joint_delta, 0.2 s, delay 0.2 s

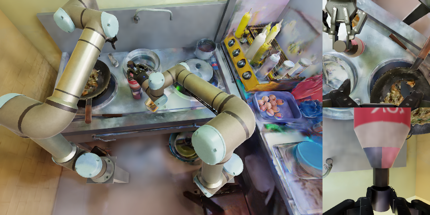R joints 124 -73 93 -20 88 -179, 551 173 272, 81 59 0, -59 81 0, 31. L joints 68 -81 63 -73 -90 -57, 553 290 374, 0 0 -100, -59 80 0, 88. Camera -129 -2 1016, 46 -1 -89, -1 -100 0

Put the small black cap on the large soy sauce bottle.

R501505508487500500469
